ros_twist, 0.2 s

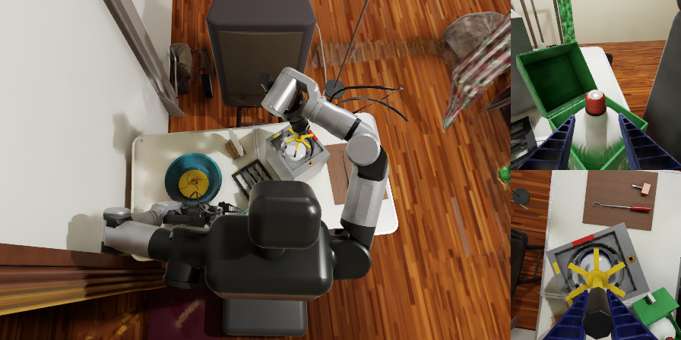R 438 -124 418, 11 -38 -92, -96 -27 0, 22. L 150 87 168, 3 -98 -19, -100 -3 1, 50. Camera -45 28 1403, 31 1 -95, 2 -100 -1

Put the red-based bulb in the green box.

right_twist: {linear: {x: 0.003, y: 0.002, z: -0.001}, angular: {x: 0.00, y: 0.00, z: 0.00}}
right_gripper: {position: 0.000}
left_twist: {linear: {x: 0.000, y: 0.000, z: 0.000}, angular: {x: 0.00, y: 0.00, z: 0.00}}
left_gripper: {position: 0.050}
